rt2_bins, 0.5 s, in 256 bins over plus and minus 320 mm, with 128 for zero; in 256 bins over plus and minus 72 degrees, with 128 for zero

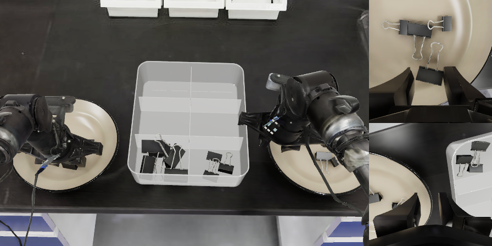R 433 -156 105, 18 7 -98, 23 97 11, 23. L 401 252 69, 13 -11 -99, -6 -99 10, 33. Camera 3 18 853, 53 1 -84, 2 -100 1

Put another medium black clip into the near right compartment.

0 130 77 127 123 129 133 187 129 117 148 127 126 130 172
